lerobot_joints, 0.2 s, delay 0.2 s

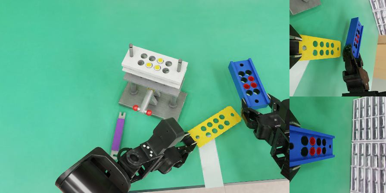R joints -21 -51 64 -86 -59 -15 -24, 537 -268 55, 92 15 -35, 16 -99 0, 62. L joints -10 21 -44 -103 14 36 -17, 426 -70 59, 44 -73 -52, -86 -51 0, 21. Camera 150 52 831, 47 -2 -88, -5 -100 0
{"right_j1.pos": -20.5, "right_j2.pos": -51.4, "right_j3.pos": 64.4, "right_j4.pos": -86.0, "right_j5.pos": -58.9, "right_j6.pos": -15.4, "right_j7.pos": -23.9, "right_grip.pos": 58, "left_j1.pos": -10.1, "left_j2.pos": 21.5, "left_j3.pos": -43.6, "left_j4.pos": -102.7, "left_j5.pos": 13.9, "left_j6.pos": 35.9, "left_j7.pos": -16.6, "left_grip.pos": 20}

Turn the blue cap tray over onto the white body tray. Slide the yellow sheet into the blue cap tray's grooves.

{"right_j1.pos": -20.5, "right_j2.pos": -51.5, "right_j3.pos": 64.5, "right_j4.pos": -86.1, "right_j5.pos": -58.7, "right_j6.pos": -15.6, "right_j7.pos": -23.9, "right_grip.pos": 20, "left_j1.pos": -10.1, "left_j2.pos": 21.9, "left_j3.pos": -43.4, "left_j4.pos": -102.9, "left_j5.pos": 14.0, "left_j6.pos": 35.6, "left_j7.pos": -16.7, "left_grip.pos": 0}
